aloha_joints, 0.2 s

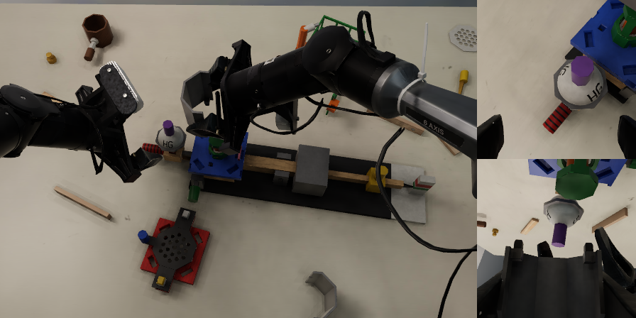R joints 33 109 -79 56 42 90, 341 67 176, 15 74 -66, -99 11 -9, 66. L joints -5 93 -47 -55 35 99, 335 169 106, 36 -47 -80, -85 -52 -8, 89. Camera -4 23 705, 44 -2 -90, -1 -100 1
[-0.080, 1.619, -0.823, -0.964, 0.609, 1.729, 0.89, 0.577, 1.908, -1.375, 0.982, 0.732, 1.572, 0.66]

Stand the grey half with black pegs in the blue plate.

[-0.080, 1.619, -0.823, -0.964, 0.609, 1.729, 0.90, 0.568, 1.943, -1.261, 1.172, 0.688, 1.439, 0.24]
